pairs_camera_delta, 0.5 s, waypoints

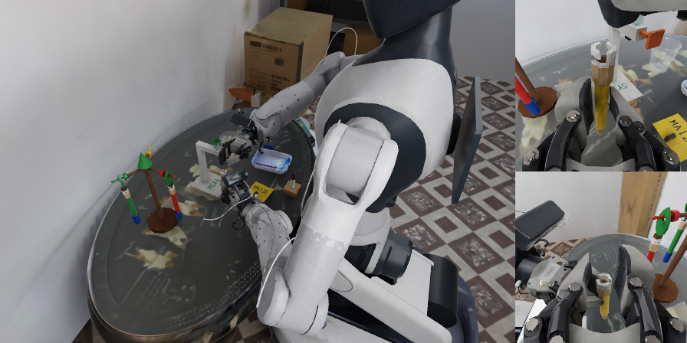R -105 -33 1011, -54 58 -61, -84 -37 39, 24. L -108 38 1062, -60 -53 60, 80 -41 44, 16. Camera 958, 0 -72 -69

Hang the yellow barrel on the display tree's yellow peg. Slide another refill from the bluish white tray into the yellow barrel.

R: position x=+39 y=-27 z=+7 rotation rx=+6.5 ry=+2.8 rz=-2.5 grip=+6 | L: position x=-31 y=+25 z=-59 grip=-16
